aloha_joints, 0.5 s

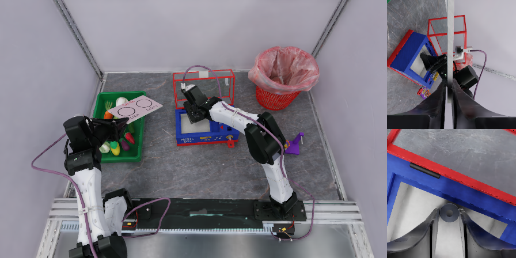R joints 42 124 97 -27 9 11, 402 35 66, 52 28 -81, 47 -88 -1, 26. L joints 21 43 47 -33 30 -74, 263 279 268, 88 -22 -42, 40 -11 91, 6. Camera -159 7 949, 49 3 -87, 1 -100 -3
[0.362, 0.752, 0.824, -0.573, 0.520, -1.284, 0.07, 0.732, 2.167, 1.698, -0.469, 0.152, 0.190, 0.32]

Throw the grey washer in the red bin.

[0.362, 0.752, 0.824, -0.573, 0.520, -1.284, 0.00, 0.683, 2.077, 1.949, -0.793, 0.152, 0.176, 0.24]
